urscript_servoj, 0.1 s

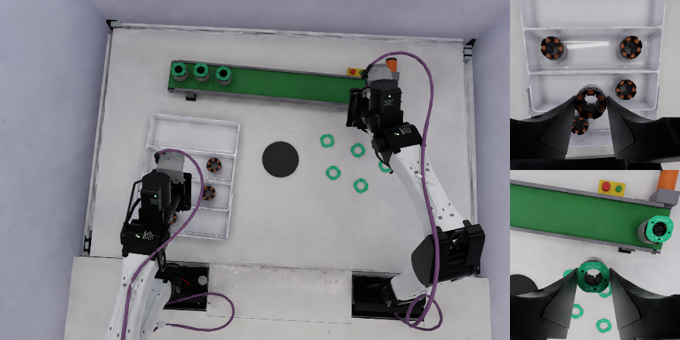R joints 15 111 87 -25 5 7, 481 -184 126, 66 9 -75, 11 -99 -2, 43. L joints -5 55 38 -33 0 0, 249 284 116, 64 -5 -77, -7 -100 0, 44. Camera 159 77 1064, 15 1 -99, 5 -100 0
servoj([0.2688, 1.9342, 1.5221, -0.4419, 0.0880, 0.1263]) # right
rq_move(137) # right
servoj([-0.0896, 0.9672, 0.6611, -0.5751, 0.0023, -0.0035]) # left
rq_move(135) # left

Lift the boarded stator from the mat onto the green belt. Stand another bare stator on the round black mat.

servoj([0.2128, 2.0303, 1.6706, -0.4512, 0.1460, 0.1735]) # right
rq_move(255) # right
rq_move(255) # left
